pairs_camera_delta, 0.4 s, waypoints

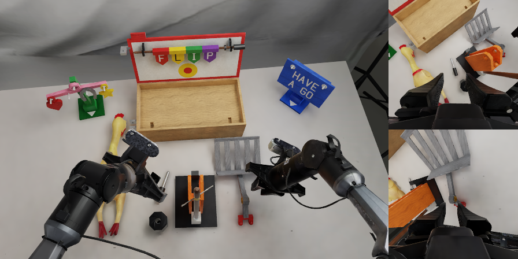R 173 154 795, -41 46 79, 88 43 21, 23. L -111 106 714, 26 10 96, 81 52 -27, 46. Camera 899, 0 -43 -90

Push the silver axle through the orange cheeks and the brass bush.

R: position x=+14 y=-22 z=+7 rotation rx=-10.0 ry=-7.0 rz=+26.1 grip=-1 | L: position x=+0 y=+0 z=+0 rotation rx=+0.1 ry=+0.0 rz=+0.0 grip=-1
